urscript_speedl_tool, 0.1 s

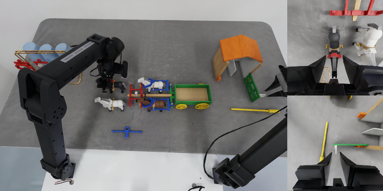R 529 637 311, -37 93 3, -6 -5 100, 23. L -180 643 372, -18 98 0, -1 0 -100, 52. Camera 717, -2 90 43, 100 2 0

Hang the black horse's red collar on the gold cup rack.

speedl(in_tool([0.000, 0.000, 0.000, 0.00, 0.00, 0.00]), a=5) # right
rq_move(190) # right
speedl(in_tool([0.000, 0.000, 0.000, 0.02, -0.01, 0.00]), a=5) # left
rq_move(179) # left
